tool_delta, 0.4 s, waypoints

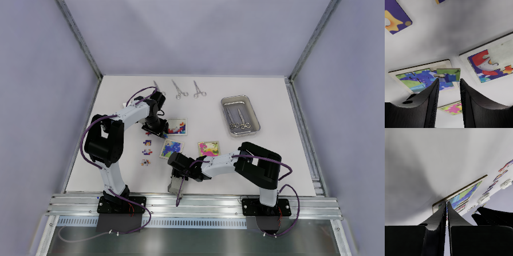R -80 928 381, -49 80 36, -84 -54 7, 0. L -142 895 501, 4 100 8, 44 -9 89, 27. Camera 942, 0 86 52, 100 0 0

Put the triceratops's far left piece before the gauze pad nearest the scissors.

R501497501502502500500 L670501500506503466489
